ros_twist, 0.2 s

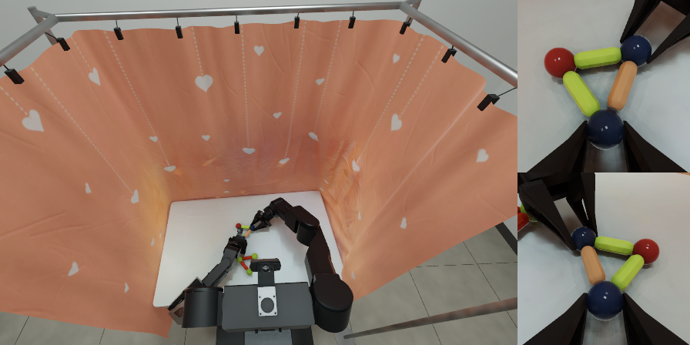R 462 43 28, -39 78 -48, 88 47 4, 33. L 389 112 21, 66 -24 -71, -34 -94 0, 33. Camera -117 26 1252, 63 -2 -78, -3 -100 -1

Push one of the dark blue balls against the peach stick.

right_twist: {linear: {x: 0.000, y: 0.000, z: 0.000}, angular: {x: 0.00, y: 0.00, z: 0.00}}
right_gripper: {position: 0.023}
left_twist: {linear: {x: 0.007, y: -0.008, z: 0.001}, angular: {x: 0.00, y: 0.00, z: 0.00}}
left_gripper: {position: 0.026}
